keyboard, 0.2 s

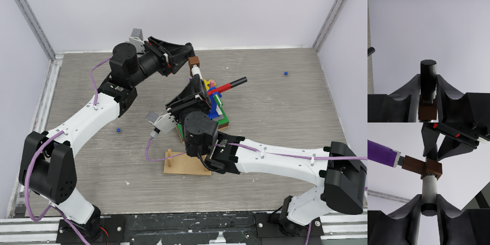R 28 608 485, -17 0 99, -39 -92 -6, 20. L 3 604 589, 73 0 68, 0 -100 0, 20. Camera 959, -1 86 51, 100 1 0

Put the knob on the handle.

R> a1 r7 s1 k2 j10 x12 L> x14
